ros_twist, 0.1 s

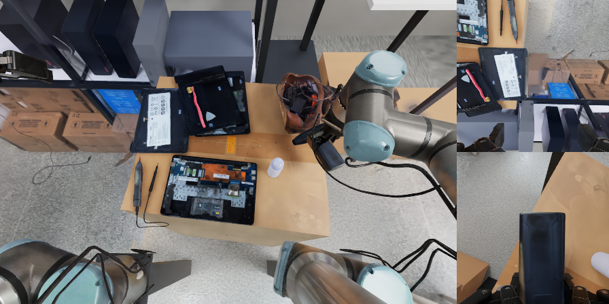R 380 -278 126, 0 -1 -100, -38 93 0, 52. L 375 372 420, 48 2 -88, -1 100 2, 88. Camera 76 0 759, 40 0 -92, 0 -100 0

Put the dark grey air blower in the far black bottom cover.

right_twist: {linear: {x: 0.053, y: 0.201, z: 0.085}, angular: {x: 0.00, y: -0.01, z: -0.05}}
right_gripper: {position: 0.031}
left_twist: {linear: {x: 0.000, y: 0.000, z: 0.000}, angular: {x: 0.00, y: 0.00, z: 0.00}}
left_gripper: {position: 0.088}
